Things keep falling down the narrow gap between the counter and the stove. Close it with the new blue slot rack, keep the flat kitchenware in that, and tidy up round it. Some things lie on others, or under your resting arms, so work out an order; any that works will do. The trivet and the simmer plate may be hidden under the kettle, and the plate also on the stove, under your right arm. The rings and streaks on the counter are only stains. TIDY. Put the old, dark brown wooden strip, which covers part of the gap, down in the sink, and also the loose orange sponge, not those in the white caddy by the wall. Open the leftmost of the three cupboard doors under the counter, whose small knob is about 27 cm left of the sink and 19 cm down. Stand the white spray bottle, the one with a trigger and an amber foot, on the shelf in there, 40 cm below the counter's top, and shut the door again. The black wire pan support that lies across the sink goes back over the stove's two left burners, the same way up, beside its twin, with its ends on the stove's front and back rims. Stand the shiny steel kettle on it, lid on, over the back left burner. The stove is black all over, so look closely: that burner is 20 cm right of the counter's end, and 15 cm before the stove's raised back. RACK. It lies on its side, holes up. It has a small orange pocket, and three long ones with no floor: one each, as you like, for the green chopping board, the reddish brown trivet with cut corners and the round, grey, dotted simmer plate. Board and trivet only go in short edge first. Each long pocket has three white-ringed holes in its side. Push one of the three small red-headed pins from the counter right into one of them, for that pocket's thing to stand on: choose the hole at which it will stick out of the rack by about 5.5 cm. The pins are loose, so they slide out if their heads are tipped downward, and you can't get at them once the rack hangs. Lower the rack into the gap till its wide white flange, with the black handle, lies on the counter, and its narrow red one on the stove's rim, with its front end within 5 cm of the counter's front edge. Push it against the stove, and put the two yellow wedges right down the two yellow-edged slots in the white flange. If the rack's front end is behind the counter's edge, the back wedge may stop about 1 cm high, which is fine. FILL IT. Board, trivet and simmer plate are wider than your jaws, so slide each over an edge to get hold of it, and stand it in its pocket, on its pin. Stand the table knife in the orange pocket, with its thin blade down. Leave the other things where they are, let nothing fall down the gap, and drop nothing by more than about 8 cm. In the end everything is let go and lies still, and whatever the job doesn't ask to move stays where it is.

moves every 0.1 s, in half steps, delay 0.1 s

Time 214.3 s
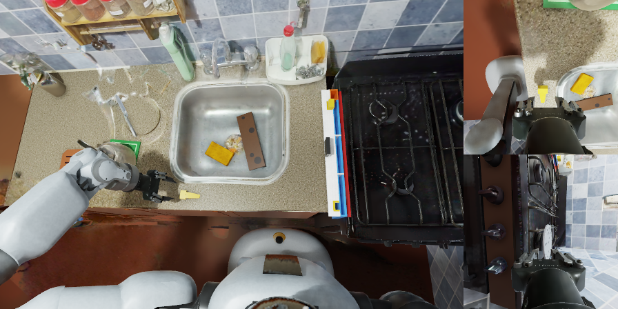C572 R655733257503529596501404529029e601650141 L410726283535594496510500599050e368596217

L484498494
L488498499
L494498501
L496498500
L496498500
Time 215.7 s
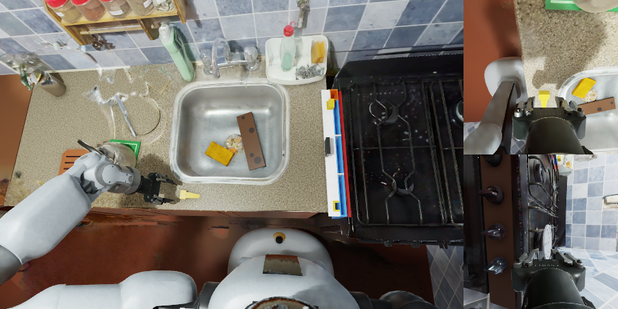C572 R655733257503529596501404529029e601650141 L410734283534594496510500599050e366600220

L519538498
L514528496e495514518
L508514499500498500460e500502511
L505506498500498500460
L504502498500500500461
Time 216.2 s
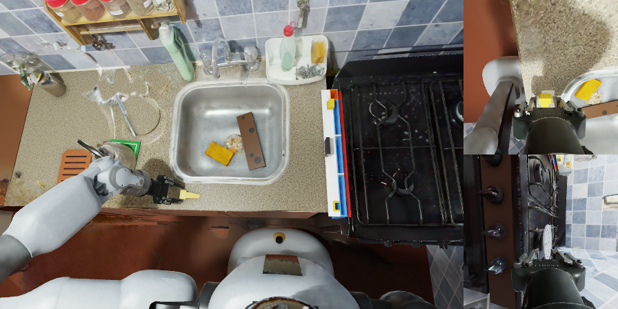C572 R655733257503529596501404529029e601650141 L412740283534594497510500600030e364604223

L502502499500500500472
L502502499500500500472
L502502499500500500472
L501478497
L501456497
L501444502
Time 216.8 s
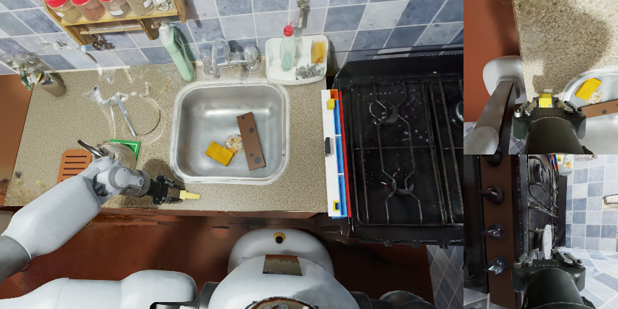C572 R655733257503529596501404529029e601650141 L413735282534594497509500600030e365601222

L501446502
L501468502
L501490502
hold
hold
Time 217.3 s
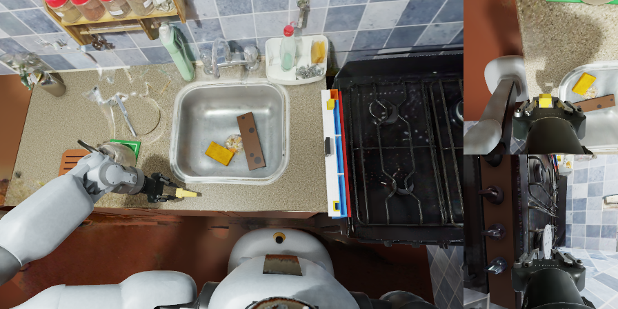C572 R655733257503529596501404529029e601650141 L413729283534594497510500600030e368596219

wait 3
L519496494491486500490
L538496488481472497490
L547496484478470499490
L550496485478470499490
L555494487477472497490
L557496486475472498490
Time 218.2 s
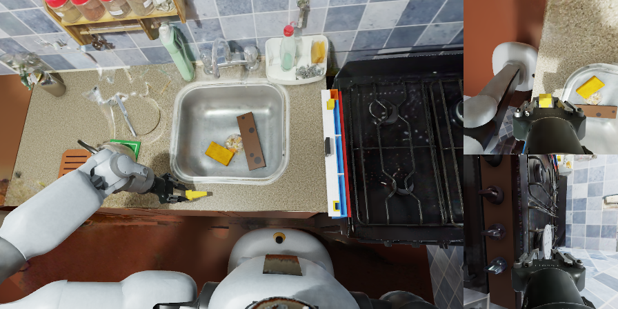C572 R655733257503529596501404529029e601650141 L424727279538592489482519596030e368597224

L556496488476472500490e503504538
L557496490476472500490e506502539
L554496489476472500490
L554496489476472500490
L557496490476472500490e527482551
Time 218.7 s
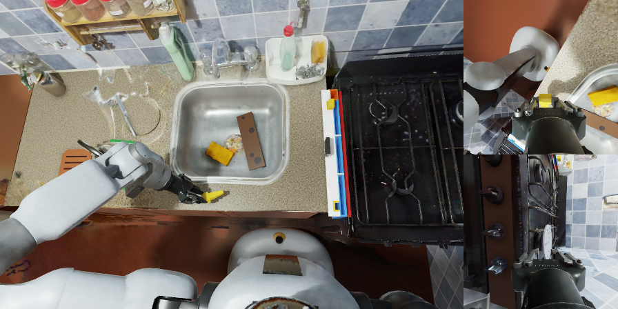C572 R655733257503529596501404529029e601650141 L439725277544588479457541580030e370598233

L558496492476472500490e542468560
L552498490475474502490
L553500487475472502490
L555498491476472500490e554470557
L556498488474474500490e572458564
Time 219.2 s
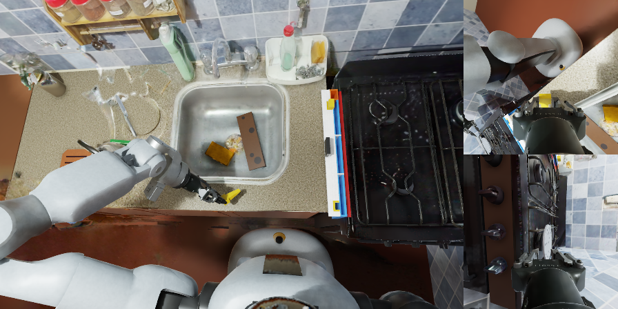C572 R655733257503529596501404529029e601650141 L456723274552581473438558554030e378594246

L551500493475474502490
L553500492475472502490
L554500494474472500490e572476554
L554500489474474500490e581474554
L551502493475474502490
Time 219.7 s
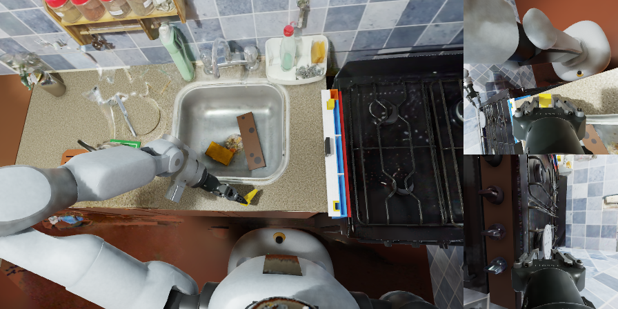C572 R655733257503529596501404529029e601650141 L471722273560574469428567520030e394587260

L555500491474474500490
L557498490474474500490
L555498491474474500490e563494538
L554498489474474500490e564498535
L554500489472474501490
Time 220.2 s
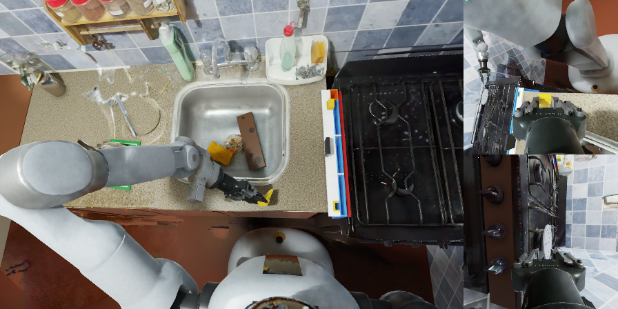C572 R655733257503529596501404529029e601650141 L487721273569566470428568485030e408586269

L556498488471476499490
L557498490473476499490
L556498493474474500490e510518522
L555496491472474501490e491524519
L560494491471474498490
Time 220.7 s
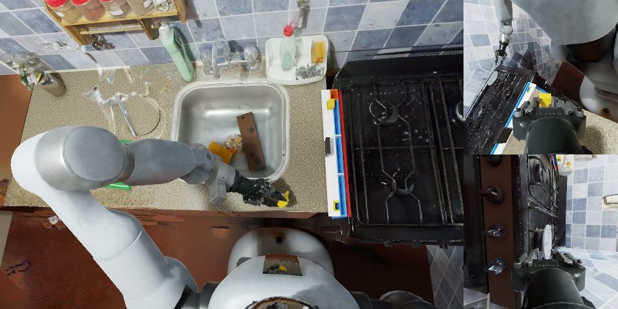C572 R655733257503529596501404529029e601650141 L502720272576559473437559450030e417589276

L557494490472476497490
L554498489473476499490e490530522
L557498490471476499490e468538521
L560494493471474499490
L559494494473474499490
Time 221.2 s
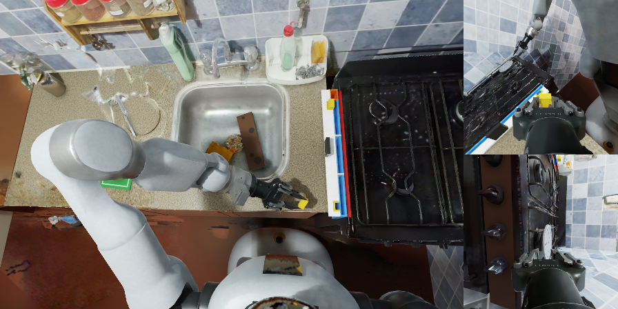C572 R655733257503529596501404529029e601650141 L517719272583552480454543422030e416596282

L554498489473476499490e472546525
L553500492471476499490e457558527
L557496495472474497490
L554500494473474499490
L531502491485486500490e496530515
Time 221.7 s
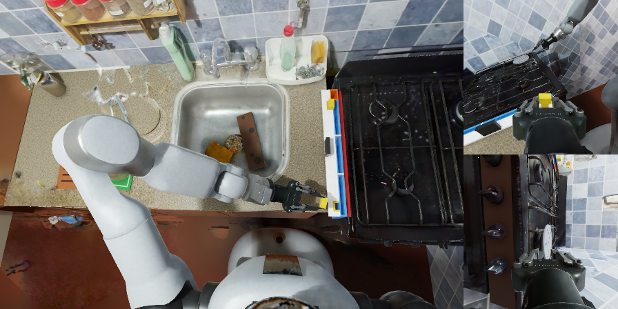C572 R655733257503529596501404529029e601650141 L531719272587548489477521405030e415605287

L526502495487490499490e489532516
L531502502482484499490
L532504499485484500490
L519502498491492500490
L515502495491494500490e495524509
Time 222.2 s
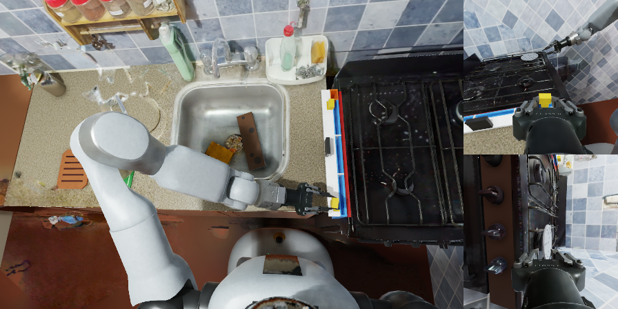C572 R655733257503529596501404529029e601650141 L537720271588547493487510401030e416611291

L515504500491490500490e493528510
L516502502491490500490
L515502500491492500490
L517502499493494499490
L515504500493494499490
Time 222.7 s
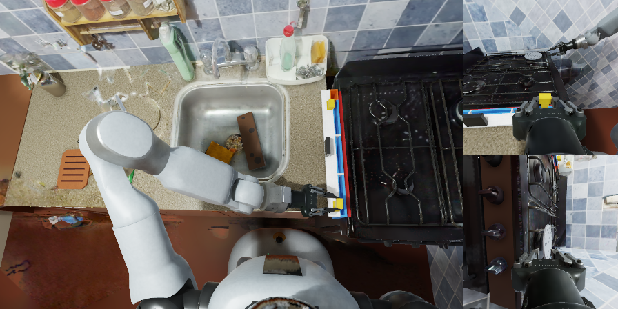C572 R655733257503529596501404529029e601650141 L541721272588547497495502400030e416615293

L512504501494494501490e494524507
L507502501e491518504
L503498503
hold
hold
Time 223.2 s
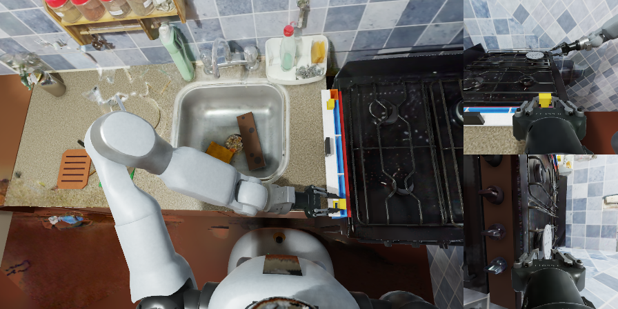C572 R655733257503529596501404529029e601650141 L543721272588548498497500400030e416619295

hold
L501510502
L500522500
L500532500
L500536500e501542513
L500536500e497546512
L501530502
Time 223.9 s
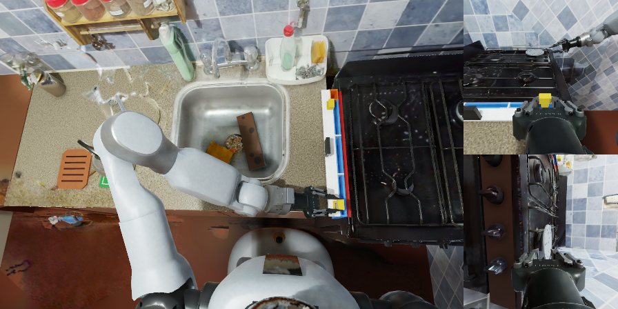C572 R655733257503529596501404529029e601650141 L542729271588548498497500400030e417625296

L501524502
L500512500
L502510499
L502512499e493522503
L501516497e491528504
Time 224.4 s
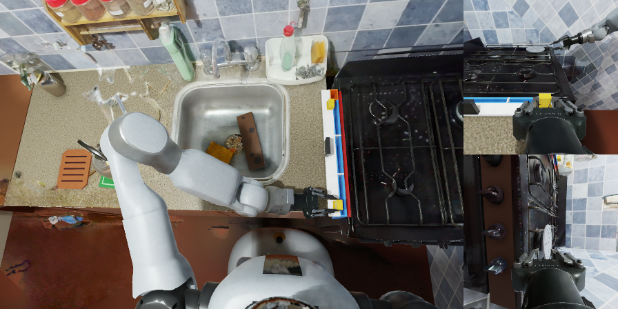C572 R655733257503529596501404529029e601650141 L543733271588548498497500400030e417630298

L501508502
L501506502
L501510502
L500510500
L500506500501500497518
